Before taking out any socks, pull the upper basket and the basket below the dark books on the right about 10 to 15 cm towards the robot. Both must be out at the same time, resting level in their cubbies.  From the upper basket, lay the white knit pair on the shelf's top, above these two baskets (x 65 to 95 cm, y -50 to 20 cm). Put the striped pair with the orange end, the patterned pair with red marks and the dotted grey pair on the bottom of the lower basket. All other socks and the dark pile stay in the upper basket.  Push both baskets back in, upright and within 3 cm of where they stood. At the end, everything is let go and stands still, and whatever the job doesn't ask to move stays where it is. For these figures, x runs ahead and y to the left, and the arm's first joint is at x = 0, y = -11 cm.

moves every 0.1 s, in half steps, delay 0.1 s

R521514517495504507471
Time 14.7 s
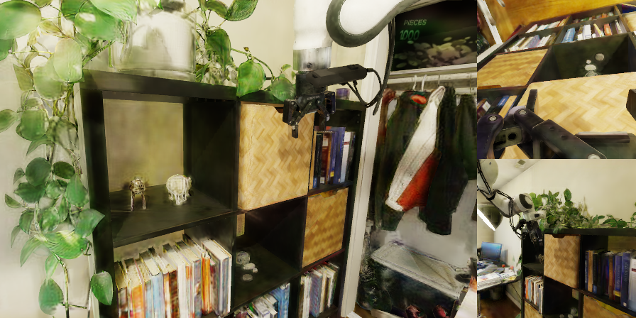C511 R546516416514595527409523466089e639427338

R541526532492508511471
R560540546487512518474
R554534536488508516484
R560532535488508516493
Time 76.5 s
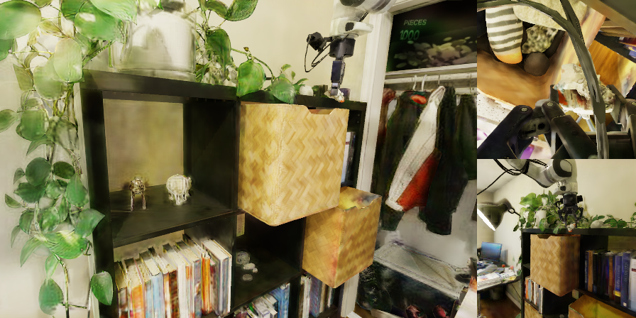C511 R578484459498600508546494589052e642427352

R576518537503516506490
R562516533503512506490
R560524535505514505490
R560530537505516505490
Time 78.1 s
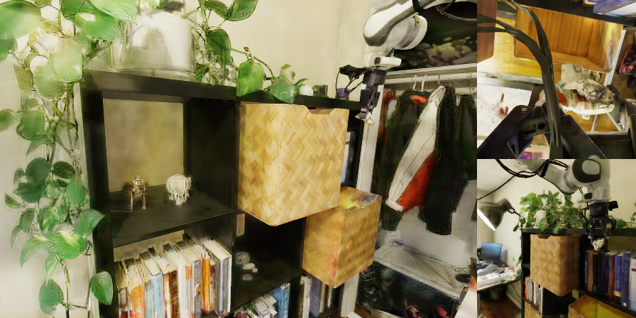C511 R617503479495600508571498570052e645428356

R537580533505514503490
R530570526505512503490
R524576523505510503490
R517580522504508501490
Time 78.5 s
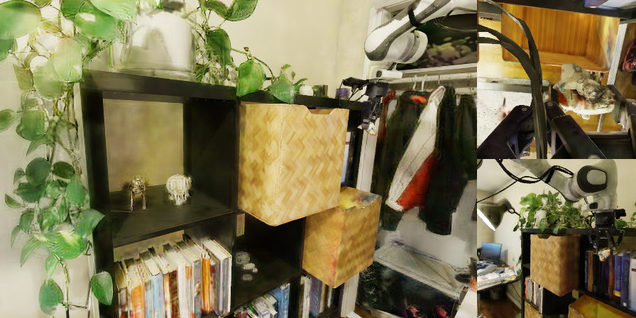C511 R622512482494600508575499566052e645428359

R515590520504506501490
R511576517504506501490
R508580515504504501490
R504584514506504501490
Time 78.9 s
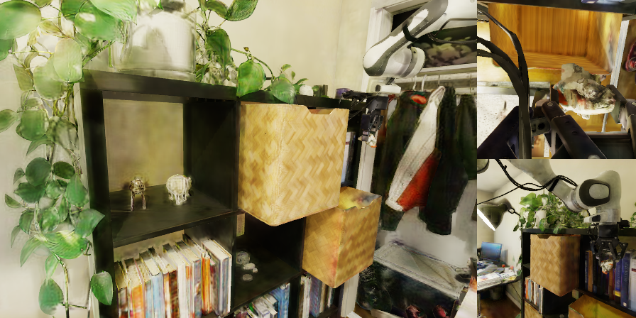C511 R625525484494600507578500563052e643430364

R502594512506502501490
R501578510
R501580510
R501582510504502501490
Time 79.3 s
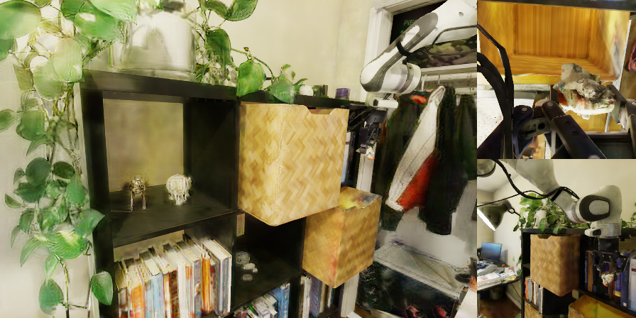C511 R625538485494600508578500562052e642431368

R501592510
R501576510
R501580510
R500582510506502499490
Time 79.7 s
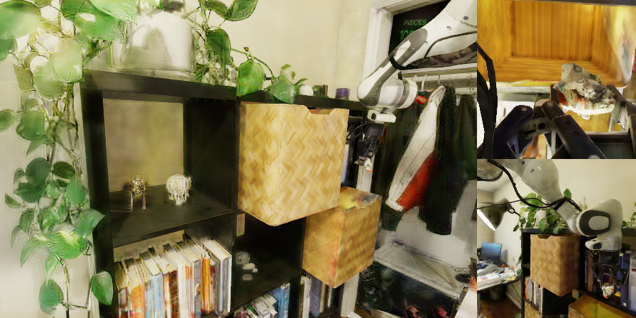C511 R626550486493599507579501561052e640433374

R500592510506502499490
R499576508
R497580509e494522543
R498582510504502501490e495526545
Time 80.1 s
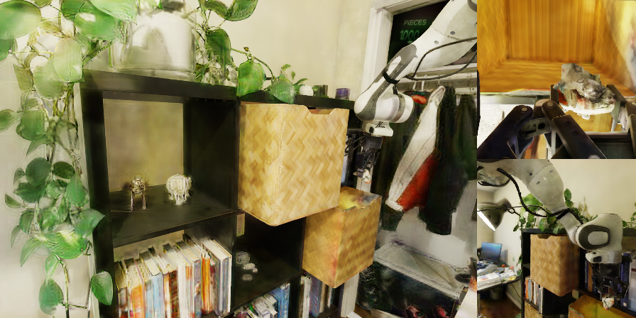C511 R626562486494600508580501560052e637436380

R498590510
R500574510
R498578510
R496582511
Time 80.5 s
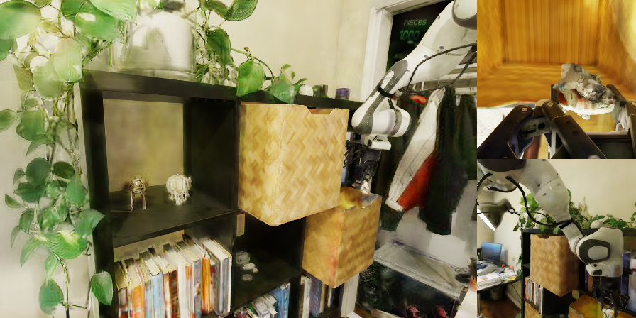C511 R627573487493599507581501559052e636440386

R494590513506500499490
R496574513
R494578515
R493580517
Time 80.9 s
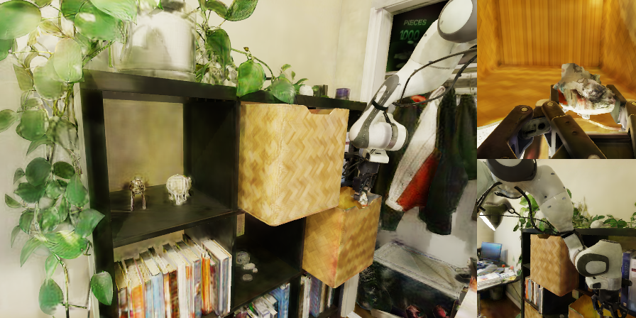C511 R627586487493599508581501558052e635446394

R491588522
R493570521
R489574524506500501490
R486578528509500503490
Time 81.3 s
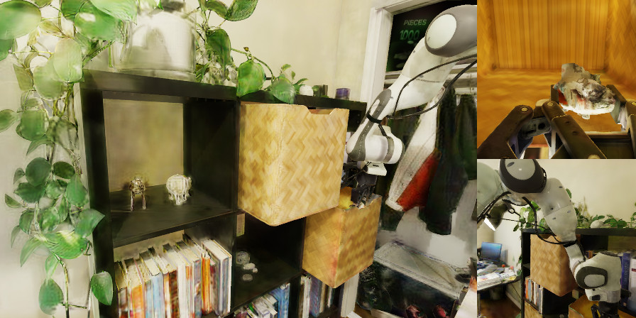C511 R626598487493599508581501558052e633452400

R486570528509500503490
R486578526509500503490
R484584527509498503490
R487586520508496501490
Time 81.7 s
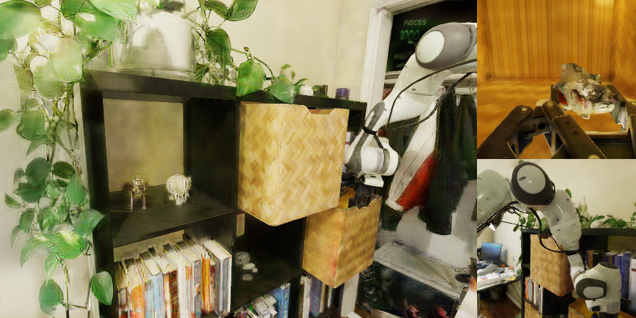C511 R625609488492599509582502557052e633459406

R490586516508496501490
R497580509504496497490
R503574504499496494490
R506564501494496489490
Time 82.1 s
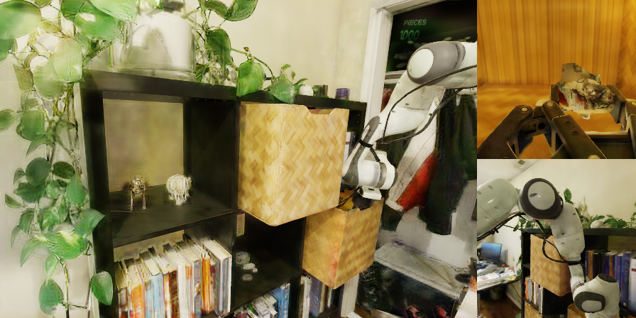C511 R625620488491599510582501558051e634467412

R507558505490496485490
R500544512485498484490
R491534520484500486490
R481522533486504488490
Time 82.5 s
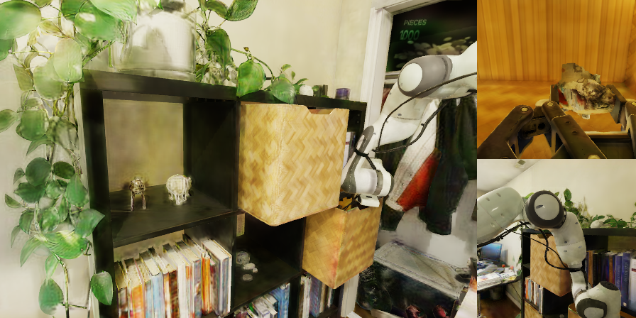C511 R626629487494600505581502558051e631474415

R476518540487508492490
R474520542489514496490
R472526543490516498490
R475536532490518501490
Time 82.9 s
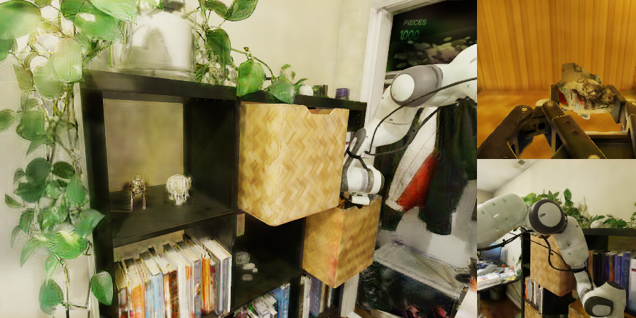C511 R621632491495600497584506554051e627480417

R473546520491518505490
R467554497487518510490
R458558478482520515490e504554516
R449554457478518517490e506546513
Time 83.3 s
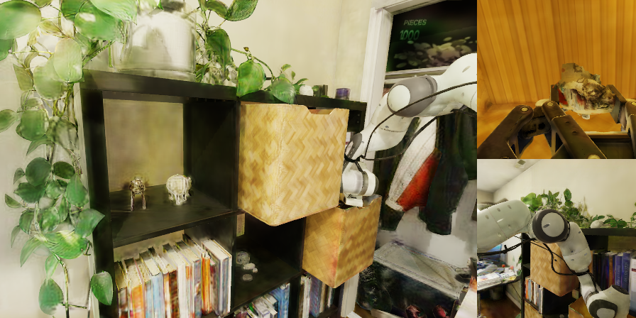C511 R617637492490599492588512546051e627486419

R446544450476514518490
R448534449478508515490
R464520465484506513490
R471514470487504508490
